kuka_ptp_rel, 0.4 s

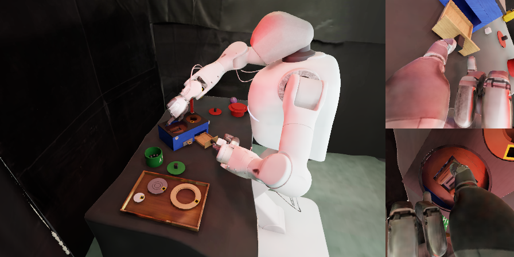R joints 97 -10 -24 68 -126 17 3, 566 31 123, 42 -28 -86, -60 -80 -2, 59, tips -52 -62 200, -50 -133 201, -24 -78 95, -3 -79 90, 15 -86 80. L joints 15 -57 33 108 94 -30 -22, 307 64 54, 81 -56 -17, -57 -82 0, 32, tips -48 75 196, -47 115 196, -26 77 97, -6 78 92, 12 85 81. Camera 159 968 784, 24 -78 -58, -95 -30 0

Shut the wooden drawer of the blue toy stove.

R: PTP_REL {A1 0.60, A2 -0.16, A3 0.18, A4 0.33, A5 0.03, A6 0.19, A7 0.22}
R: GRIP(58.5)
L: GRIP(34.0)
